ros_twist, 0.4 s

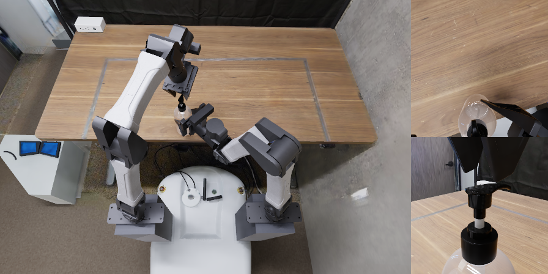R 353 86 101, 72 69 -2, 69 -72 0, 65. L 353 86 232, 35 -14 -93, -34 -94 2, 42. Camera -135 14 868, 46 -2 -89, -1 -100 2

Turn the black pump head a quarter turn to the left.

right_twist: {linear: {x: -0.001, y: -0.001, z: -0.001}, angular: {x: 0.00, y: 0.00, z: 0.00}}
right_gripper: {position: 0.024}
left_twist: {linear: {x: 0.000, y: 0.000, z: -0.010}, angular: {x: 0.00, y: 0.00, z: 0.00}}
left_gripper: {position: 0.042}
